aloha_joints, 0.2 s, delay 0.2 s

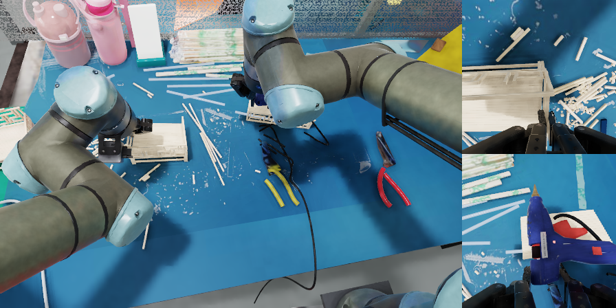R joints 97 -83 115 -132 -102 -149, 506 -222 127, 16 -19 -97, -42 -90 10, 34. L joints 42 -76 123 -153 -78 -37, 503 90 67, 34 -4 -94, 14 99 0, 5. Camera 90 -11 745, 42 -16 -89, -19 -98 9
[0.735, -1.327, 2.139, -2.665, -1.356, -0.652, 0.05, 1.686, -1.442, 2.015, -2.297, -1.775, -2.606, 0.39]

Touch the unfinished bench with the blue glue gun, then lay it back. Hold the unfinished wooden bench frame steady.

[0.735, -1.327, 2.139, -2.665, -1.356, -0.652, 0.00, 1.761, -1.470, 1.970, -2.117, -1.693, -3.054, 0.00]
